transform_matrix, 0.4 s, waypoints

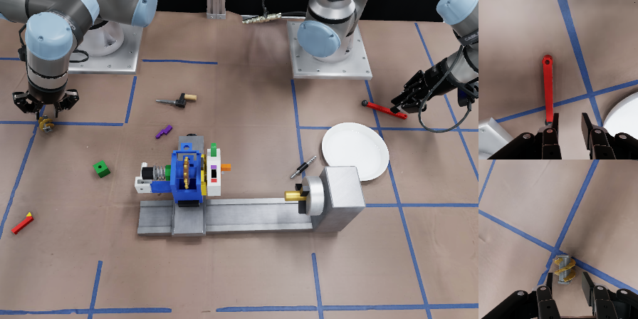R 329 -432 65, -7 -42 -90, -40 84 -36, 39. L 282 507 68, -11 -39 -92, 94 -34 3, 29. Camera 869 17 792, -49 6 -87, 2 100 5
right matrix: -0.913 -0.403 -0.069 0.329 -0.339 0.841 -0.422 -0.432 0.228 -0.362 -0.904 0.065; gripper: 0.039
left matrix: 0.324 0.940 -0.109 0.282 0.857 -0.340 -0.386 0.507 -0.400 0.032 -0.916 0.068; gripper: 0.029

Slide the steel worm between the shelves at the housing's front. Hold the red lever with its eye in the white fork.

right matrix: -0.913 -0.402 -0.069 0.329 -0.339 0.841 -0.423 -0.431 0.228 -0.362 -0.904 0.065
left matrix: 0.335 0.933 -0.131 0.264 0.862 -0.359 -0.357 0.542 -0.380 0.007 -0.925 0.060; gripper: 0.028
